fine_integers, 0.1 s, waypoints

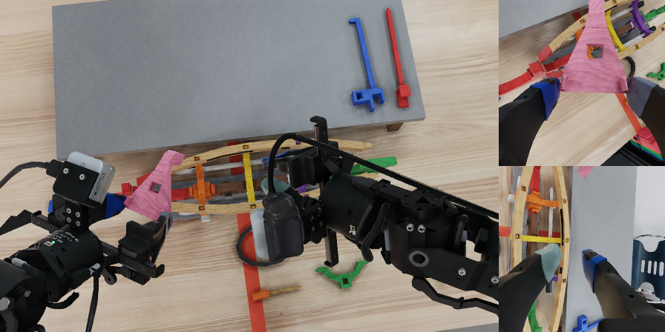R 286 -27 202, 51 58 -63, 76 4 65, 22. L 268 117 173, 46 -55 -70, -49 -81 32, 57. Camera 130 14 824, 26 -3 -97, -12 -99 0
28566,-2745,20158,16819,22208,13129,2206,26763,11728,17281,24702,-5152,8348,5747

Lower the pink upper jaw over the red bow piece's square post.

28372,-203,19658,12801,22718,14150,2234,26541,11554,17081,24685,-5096,8321,4646
